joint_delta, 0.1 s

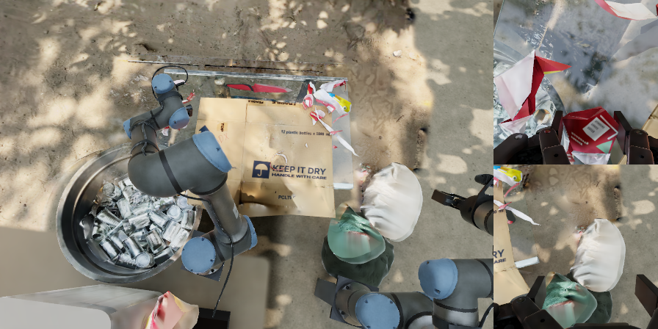R joints -73 -54 -112 -78 81 14, 373 -369 412, 45 -2 -89, 0 -100 2, 87. L joints -47 -116 -105 -49 90 5, 516 606 28, 0 1 -100, 60 -80 -1, 52. Camera 53 148 1246, 28 9 -96, 29 -96 0

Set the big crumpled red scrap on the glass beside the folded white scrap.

L501489495514500500460
